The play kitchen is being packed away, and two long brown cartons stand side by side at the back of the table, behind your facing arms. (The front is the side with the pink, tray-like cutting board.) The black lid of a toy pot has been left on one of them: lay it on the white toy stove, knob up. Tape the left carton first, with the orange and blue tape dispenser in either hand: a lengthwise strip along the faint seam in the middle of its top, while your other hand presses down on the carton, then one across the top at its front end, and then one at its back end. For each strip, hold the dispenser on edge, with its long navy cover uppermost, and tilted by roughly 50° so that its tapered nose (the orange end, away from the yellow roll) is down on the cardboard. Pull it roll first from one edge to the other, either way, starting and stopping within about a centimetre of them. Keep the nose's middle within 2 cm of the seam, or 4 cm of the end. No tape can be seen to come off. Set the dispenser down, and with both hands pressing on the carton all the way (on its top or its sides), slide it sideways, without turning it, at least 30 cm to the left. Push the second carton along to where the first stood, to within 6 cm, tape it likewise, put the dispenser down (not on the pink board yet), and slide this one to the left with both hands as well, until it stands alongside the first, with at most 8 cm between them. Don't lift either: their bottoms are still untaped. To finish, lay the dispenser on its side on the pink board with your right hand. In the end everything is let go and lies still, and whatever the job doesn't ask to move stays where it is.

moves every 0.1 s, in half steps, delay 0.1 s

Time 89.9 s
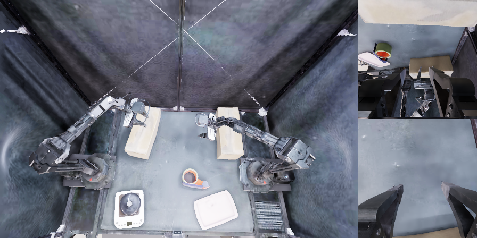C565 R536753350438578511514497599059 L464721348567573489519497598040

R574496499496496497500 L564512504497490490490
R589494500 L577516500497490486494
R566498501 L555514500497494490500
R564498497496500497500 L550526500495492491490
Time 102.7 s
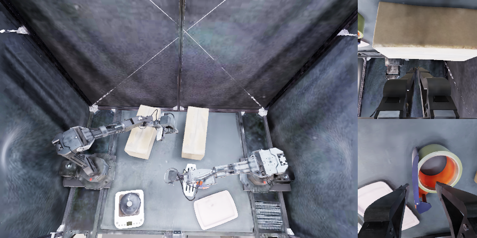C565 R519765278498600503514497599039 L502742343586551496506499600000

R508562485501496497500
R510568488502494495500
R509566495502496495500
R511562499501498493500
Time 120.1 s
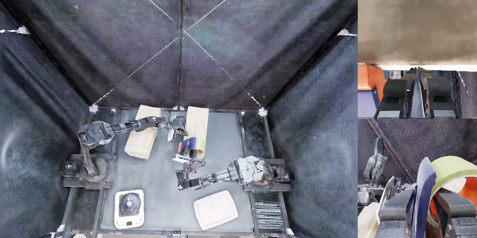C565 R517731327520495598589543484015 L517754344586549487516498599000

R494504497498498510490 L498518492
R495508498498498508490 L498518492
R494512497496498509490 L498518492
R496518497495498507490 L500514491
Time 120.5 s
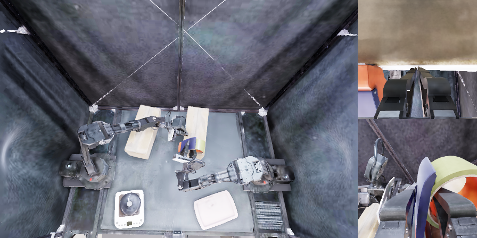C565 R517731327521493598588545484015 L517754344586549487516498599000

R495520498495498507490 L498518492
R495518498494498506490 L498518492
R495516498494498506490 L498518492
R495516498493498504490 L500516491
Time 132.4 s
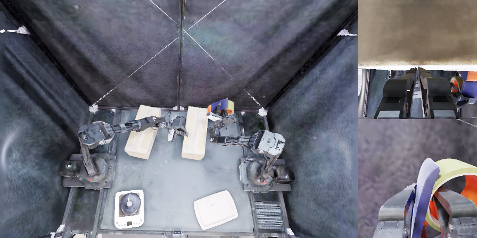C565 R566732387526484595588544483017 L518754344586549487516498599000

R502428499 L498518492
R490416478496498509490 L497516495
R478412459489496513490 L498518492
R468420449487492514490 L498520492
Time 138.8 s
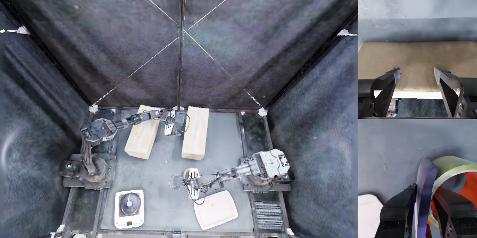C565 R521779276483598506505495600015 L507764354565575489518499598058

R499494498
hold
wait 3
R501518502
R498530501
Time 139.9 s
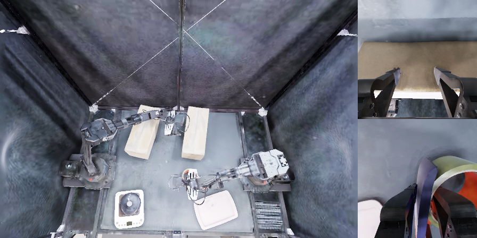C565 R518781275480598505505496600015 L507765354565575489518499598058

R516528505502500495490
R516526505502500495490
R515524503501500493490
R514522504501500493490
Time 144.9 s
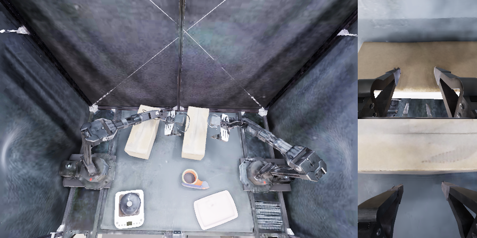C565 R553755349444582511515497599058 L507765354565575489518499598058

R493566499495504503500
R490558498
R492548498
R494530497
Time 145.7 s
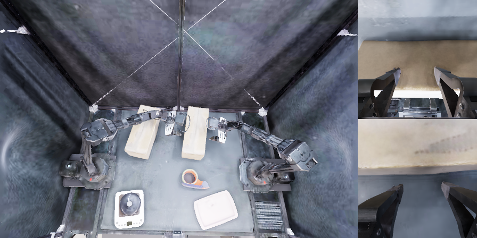C565 R552767348444582510516499599059 L509764354565575489518499598058

R480496504 L522506499
R478496505 L522506499
R476494506 L522506499
R476494506 L521506500
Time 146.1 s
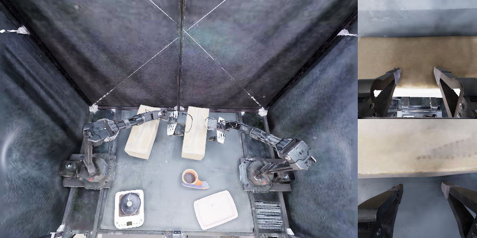C565 R549768349444582510516499599059 L512764353565575489518499598058

R481494503 L516506500
R486496503 L510506502
R488494504 L509504500
R490494503 L507504501
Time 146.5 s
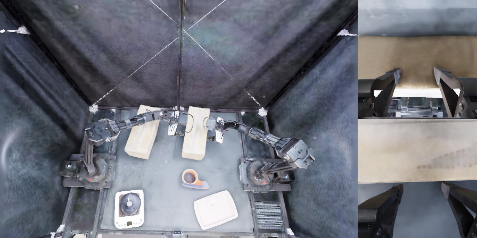C565 R548768349444582510516499599059 L513764353565575489518499598058

R490494503 L507504501
R490494503 L507504501
R492494502 L509502500
R492494502 L506502499
R491494500 L506498494
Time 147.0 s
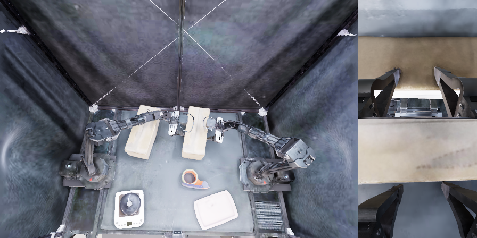C565 R548768349444582510517499599059 L513765354564576489517499598058

R493496499 L508498494
R493496499 L505498493
R491494500 L505500493
R491494500 L505498493
R481496499 L500498491501502502500
R470500495 L493496488500502504500
R455500488502498504500 L478496480500504509500
R443498483501500506500 L465492478501504511500
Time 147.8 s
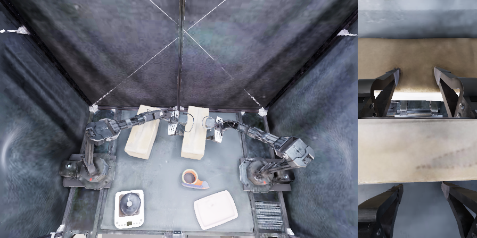C565 R546768350444582511517499598059 L511766355562578489518499598058

R427496482502500508500 L448490476502504512500
R418496483500498509500 L440488478503502514500
R413494485501498511500 L437486479502502517500
R414494487501500511500 L435486480503504519500
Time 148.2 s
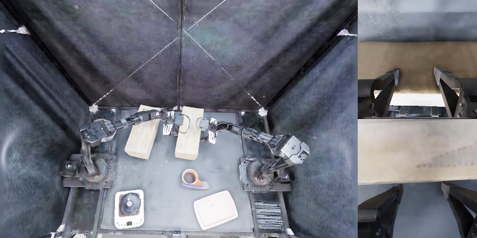C565 R537769349442581512518499598059 L501766354554583490518500598058

R414492487503500510500 L434488483505504518500
R414492487503498510500 L434490483504504516500
R422492490502498508500 L441492484503504514500
R429490490502498508500 L450492483502504512500
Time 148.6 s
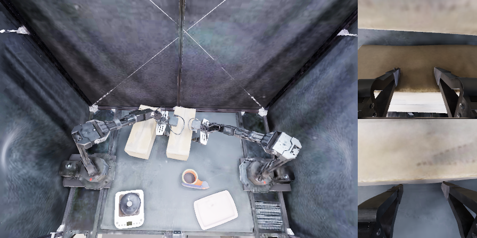C565 R523770348438578513520499598059 L487766353543590492519500598058

R442488490504498507500 L463492486503504510500
R451490490504498507500 L474494485501504506500
R466488491503498505500 L487494484
R476486490 L496494484
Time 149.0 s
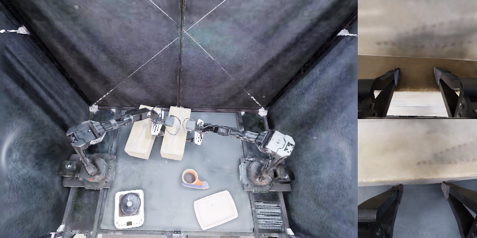C565 R517770348437577514520499598059 L481765353538592492520500598058

R484488491 L503496485
R486488491 L505496484
R504486486 L491498487
R524486485 L476496490
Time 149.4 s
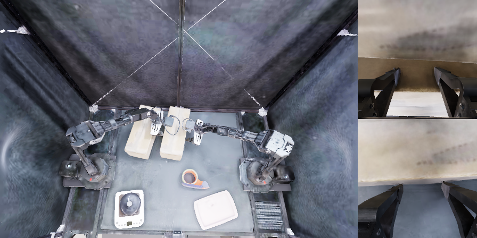C565 R516770348437576513520500598059 L480765353537592492520500598058

R523466458501496493500 L470460491
R520466462500500491500 L473462496
R512452442501494481500 L470440500
R511458431501494477495 L465434503
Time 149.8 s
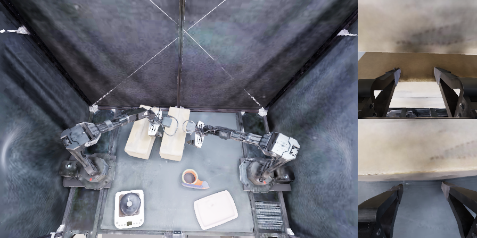C565 R518766341441580512521501598059 L478759350538592491523500597058

R507460424503494476495 L461424503
R506468426505494479500 L461430503
R505474429503494480495 L456436503
R505478429503496480500 L451438501
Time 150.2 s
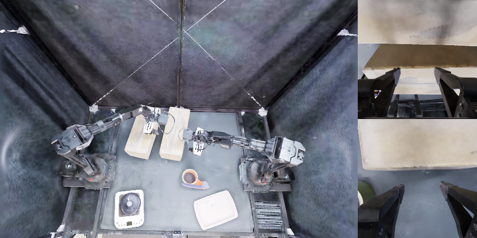C565 R519761326453588509518500598053 L473746349538592491523500597058

R505478429501496481500 L450442500
R504480427501496481500 L447444499
R502482427501498481500 L444446496
R502486428501498481500 L444448496
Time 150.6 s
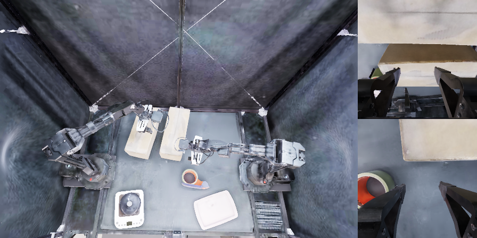C565 R519759312465593508517499598051 L465736347538592491523500597058

R504494427500498479493 L462468500
R504500427499498478493 L478488505
R502502428499498480500 L487500509
R502506428499498480500 L490502510
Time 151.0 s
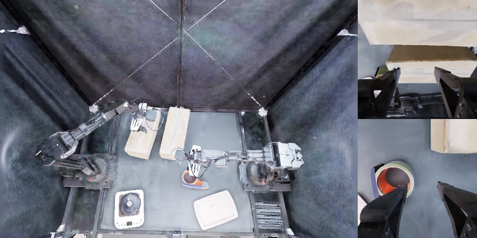C565 R519758298477597506516498599045 L462732346538592491523500597058

R502506431499498480500 L490502510
R504508435499498480500 L492502506
R502504458500500487500 L496500505
R502512470501500488493 L496502502
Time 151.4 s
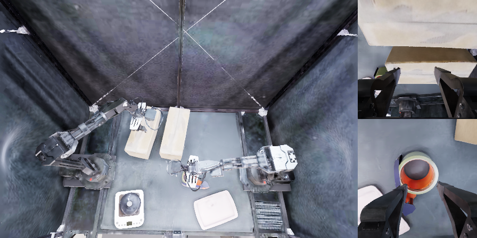C565 R519759285488599504514498599045 L461732347538592492522500598058

R501514477501500488493
R501514477500500491500
R502510478501500493500
R501508486502500495500
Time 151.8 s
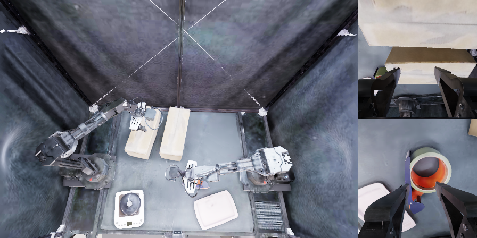C565 R519762281494600503514498599039 L460732347538592492521500598058

R501506488500502496500
R502504490500502496500
R501506493
R502506492502500495500
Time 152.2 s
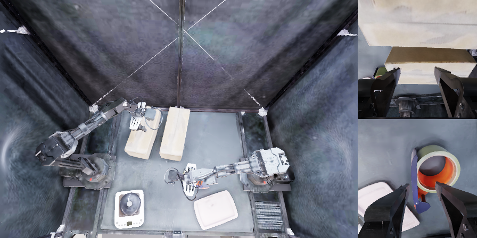C565 R519764278497600503514498599039 L460732348538592492521500598058

R502504495
hold
R502498504
R501496506
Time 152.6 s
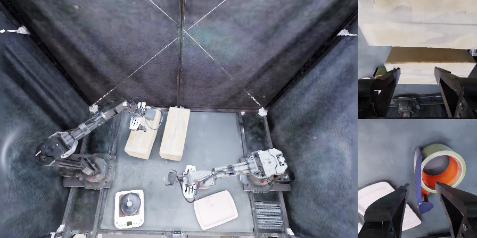C565 R519765276499600503514497599039 L460732348538592492521500598058

R501496506
R501496506
R501498506
R501496506
R502498504
R502498504
R502496504
R501496502
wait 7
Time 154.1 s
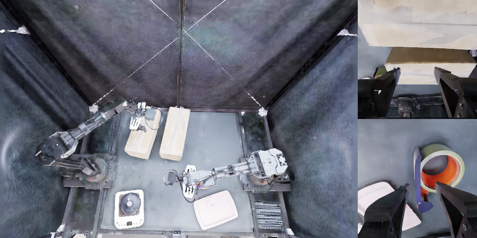C565 R519764276499600503514497599039 L460732348538592492521500598058

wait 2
R501530497500498500500
R502556492
R502560490500496500500
R502564492
R503562494
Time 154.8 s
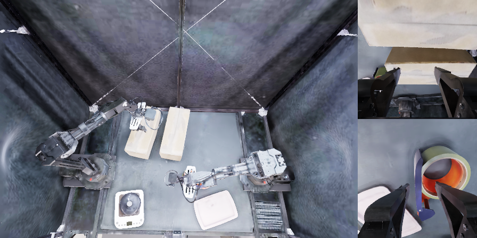C565 R519771276497600503513497599039 L460732348538592492521500598058

R503556494
R504548495
R504542495
R504538495
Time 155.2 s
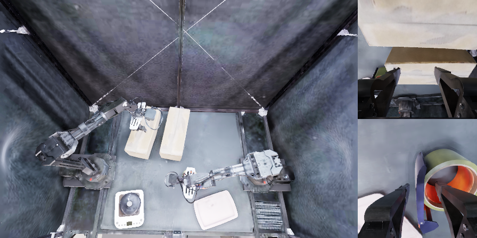C565 R519777276497600503513497599039 L460732348538592492521500598058

R504528495
R504528495
R503530494
R504532495
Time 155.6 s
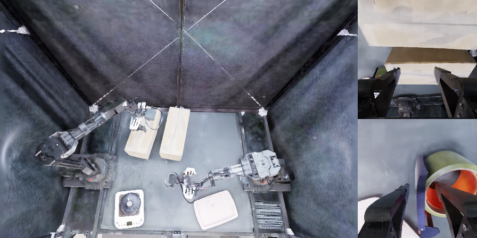C565 R519780276497600503513497599039 L460732348538592492521500598058

R506532494
R506526494
R504520495
R504518495
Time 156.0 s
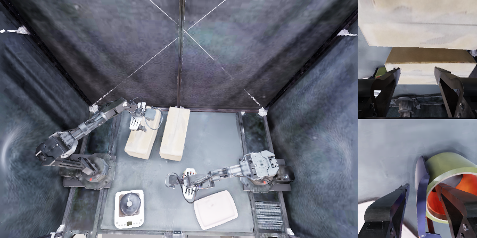C565 R519782276497600503513497599039 L460732348538592492521500598058

R504516495
R504514495
R504516495
R503512496
R502506499
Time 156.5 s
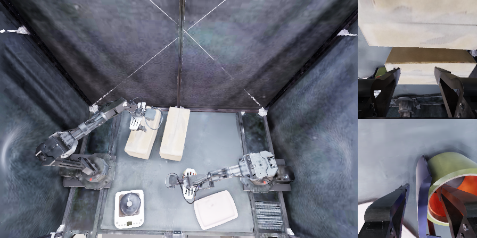C565 R520783275498600503512497599039 L460732348538592492521500598058

hold
hold
hold
R500502500499500498462
R500500500500500500462
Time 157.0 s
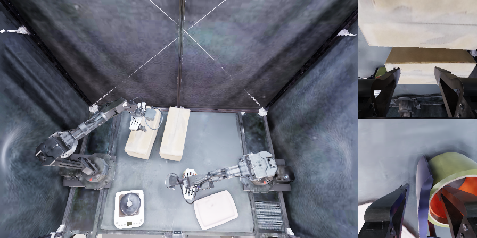C565 R520784275498600503512497599024 L460732348538592492521500598058

R500500500500500500476
R498498501500498500486
R499498498500498500486
R500500500500500500486
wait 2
R498458501
R500418500
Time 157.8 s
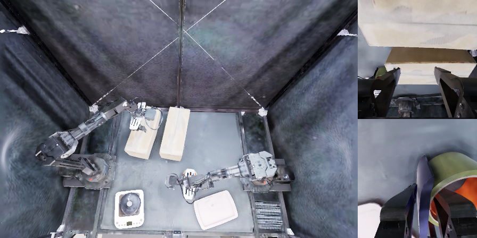C565 R520784275500600504512497599015 L460732348538592492521500598058

R512400476499490503490
R523400449497482506490
R537430430498478505490
R543452427498478505490
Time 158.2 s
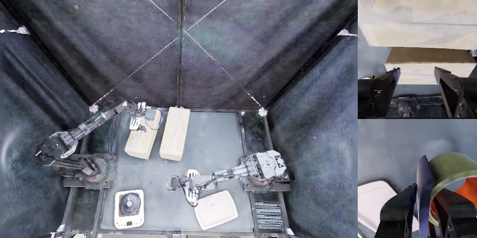C565 R524770269500600503504497600015 L460732348538592492521500598058

R542470439499482503490
R543478441499484503490
R545482440499486503490
R544484442499486503490
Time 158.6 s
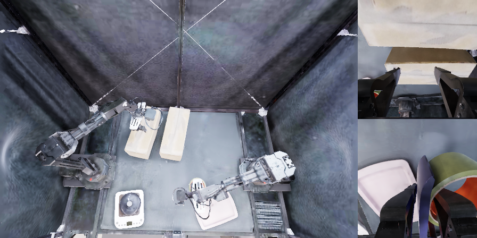C565 R532767258499600503492497600015 L460732348538592492521500598058

R545490440499484503490
R544494438499484503490
R541496442499486503490
R543502441499484503490
